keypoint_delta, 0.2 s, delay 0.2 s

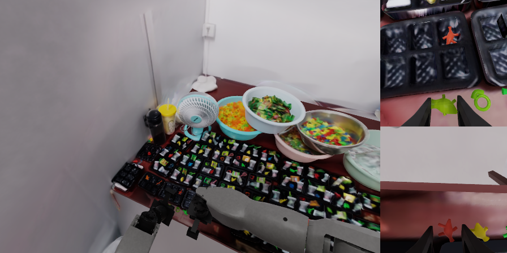R 50 860 306, 0 100 1, -92 0 39, 30. L -88 859 359, 29 74 60, 87 6 -48, 27. Base. Camera 873, 0 70 72, 100 -1 0

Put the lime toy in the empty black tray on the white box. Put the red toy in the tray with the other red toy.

R500502500489499503516500492 L503495493494500503507501496 B500500500
